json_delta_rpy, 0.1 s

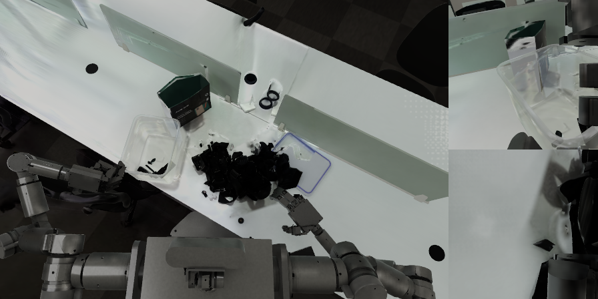R 224 -303 110, 8 38 -92, -98 -15 -14, 119, tips -60 -31 151, -98 -163 147, -78 -190 142, -6 -90 63. L 367 434 275, 78 1 -62, 2 -100 1, 44, tips -58 83 128, -64 133 124, -41 159 128, -11 105 32. Camera 46 -25 1348, 35 -1 -94, 2 -100 1

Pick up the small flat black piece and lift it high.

{"right": {"position": {"x": 5.2, "y": -11.9, "z": -8.1}, "rotation": {"roll": -2.4, "pitch": 1.4, "yaw": 1.1}, "grip": 0.97}, "left": {"grip": 0.35}}
